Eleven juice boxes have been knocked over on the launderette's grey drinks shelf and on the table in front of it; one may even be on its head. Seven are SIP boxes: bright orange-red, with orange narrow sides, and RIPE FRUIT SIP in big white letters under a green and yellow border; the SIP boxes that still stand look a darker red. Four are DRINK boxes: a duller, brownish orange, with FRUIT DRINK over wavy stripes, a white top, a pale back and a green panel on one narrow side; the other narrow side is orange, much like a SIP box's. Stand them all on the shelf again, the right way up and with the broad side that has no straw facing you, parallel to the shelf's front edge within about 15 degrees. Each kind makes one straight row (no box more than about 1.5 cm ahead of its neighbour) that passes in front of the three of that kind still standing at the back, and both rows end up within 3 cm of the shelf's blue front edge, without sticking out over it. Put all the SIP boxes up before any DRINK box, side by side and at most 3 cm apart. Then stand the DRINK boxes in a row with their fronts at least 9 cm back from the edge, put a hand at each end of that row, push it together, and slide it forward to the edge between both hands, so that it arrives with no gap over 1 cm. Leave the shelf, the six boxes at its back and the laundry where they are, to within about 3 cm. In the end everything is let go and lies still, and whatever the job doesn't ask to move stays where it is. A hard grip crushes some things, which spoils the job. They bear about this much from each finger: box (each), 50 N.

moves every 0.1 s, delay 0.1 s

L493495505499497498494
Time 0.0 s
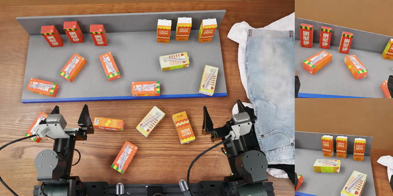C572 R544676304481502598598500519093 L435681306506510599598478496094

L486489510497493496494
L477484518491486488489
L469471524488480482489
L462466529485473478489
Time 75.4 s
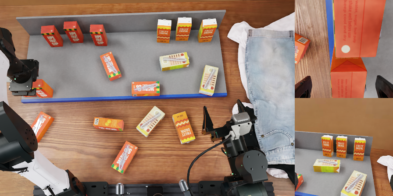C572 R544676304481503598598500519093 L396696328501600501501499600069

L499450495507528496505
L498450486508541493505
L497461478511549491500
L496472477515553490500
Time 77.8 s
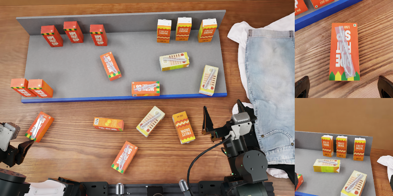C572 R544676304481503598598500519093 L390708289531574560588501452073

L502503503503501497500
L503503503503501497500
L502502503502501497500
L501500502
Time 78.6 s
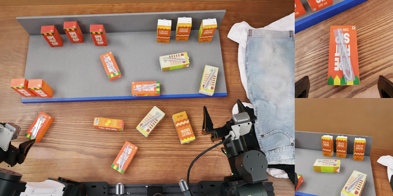C572 R544676304481503598598500519093 L390709290534571561587500452073

L501502502499500499500
L504504504499500498500
L507512509499498497500
L510520513499496497500
L516526516498497495500
L518528516497498494500
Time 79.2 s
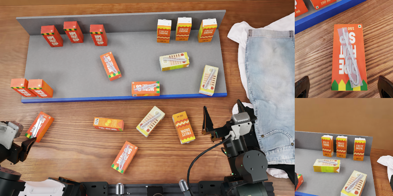C572 R544676304481503598598500519093 L391716294531572563588503452073

L516524514497499494500
L514521512498499495500
L511515509499499497500
L509510506499499497500
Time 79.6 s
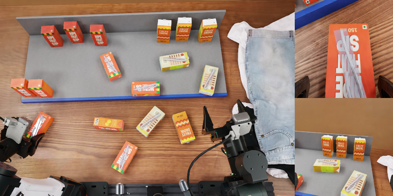C572 R544676304481503598598500519093 L393722298532572562588503452073

L508505503499499497494
L507503502499499497494
L507503501498500497489
L507503501498500498489
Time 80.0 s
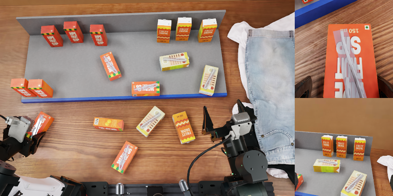C572 R544676304481503598598500519093 L393723298532571562588502452061

L507502501499500498489
L506502500499500498489
L504501500499500498489
L502501500499500499489
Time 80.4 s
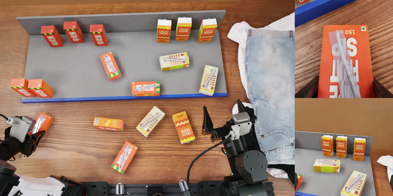C572 R544676304481503598598500519093 L395723298533571562588501452046

L501500500499500500489
L501500500499500500489
L501501500499500500489
L501501500500500500489
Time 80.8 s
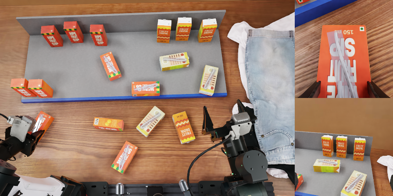C572 R544676304481503598598500519093 L395723298533571562588500452041

L500501499500500500494
L501501499500500500494
L500501500500500500494
L500501499500500500504
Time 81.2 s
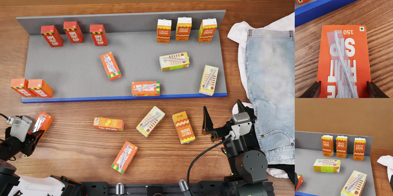C572 R544676304481503598598500519093 L395723298533571562588500452041

L500501499
L501501500
L498496501500500501500
L495490502501500503500
L493483500497499503500
L491475499494498503500
L487463499481496503500
L480453500471496503500
L478451500462496507500
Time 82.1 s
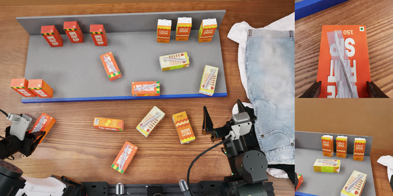C572 R544676304481503598598500519093 L398714296540582541587481454041

L479455498456497510500
L484457495454499515500
L487461494454500519500
L494468492457505526500
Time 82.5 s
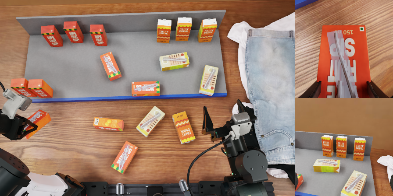C572 R544676304481503598598500519093 L399701296536593501586467460041

L499472492460509531500
L504480493466515536500
L505487494471518540500
L503497496478521543500
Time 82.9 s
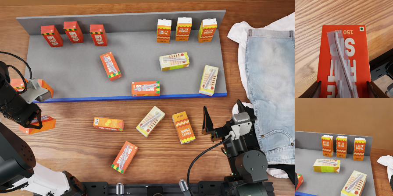C572 R544676304481503598598500519093 L407697294505591460585475454041

L501505496482523544500
L496519495487520540500
L492527499493518535500
L489525500496511524500
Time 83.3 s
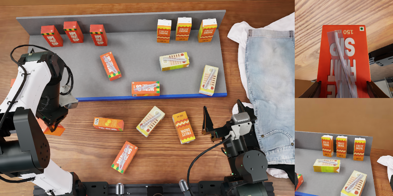C572 R544676304481503598598500519093 L413707292461578451575496434041

L489520500498507515500
L488512502500503510500
L489507502500503507500
L490501503500503506500
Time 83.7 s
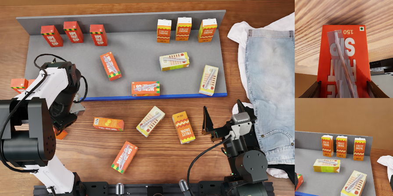C572 R544676304481503598598500519093 L412713292455575451574501433041

L491497503500503505500
L491495503499503505500
L491495503499503505500
L491495503499503505500
L491495503500503505500
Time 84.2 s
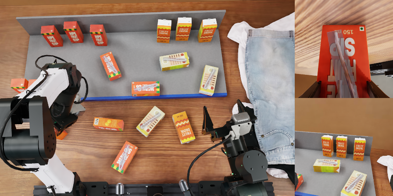C572 R544676304481503598598500519093 L412714292454575451574501432041

L492495503500502505500
L494496502500501503500
L496497502
L498498502
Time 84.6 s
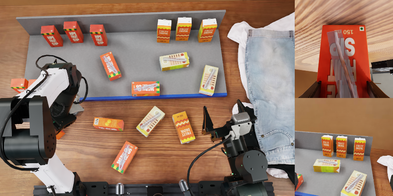C572 R544676304481503598598500519093 L410713292451573452572504431041

L499498501
L500499502
L500499502
L500499502
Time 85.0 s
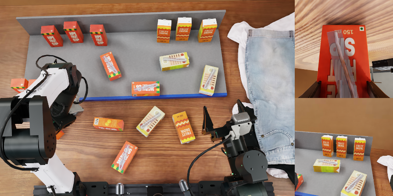C572 R544676304481503598598500519093 L410712293450573452572504431041

hold
hold
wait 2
L501504499498500500500
L501507497496500500500
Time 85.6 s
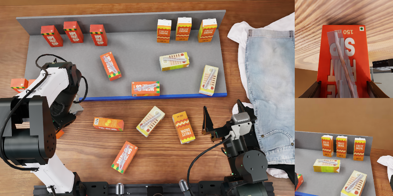C572 R544676304481503598598500519093 L410713293450572452572503431041

L501508496495500500500
L500506496496500500500
L500503498498500500524
L500503498499500499524
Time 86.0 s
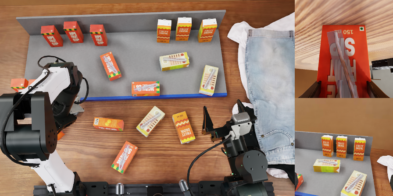C572 R544676304481503598598500519093 L410714292450570449572501431057

L501503498499500499514
L501503498
L501503498
L501503498
L503498503501500499520
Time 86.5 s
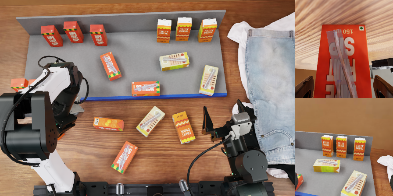C572 R544676304481503598598500519093 L410714292450570449572501431070

L505493507504500499520
L508485509504499499509
L511478511504498499500
L515474512509492499500
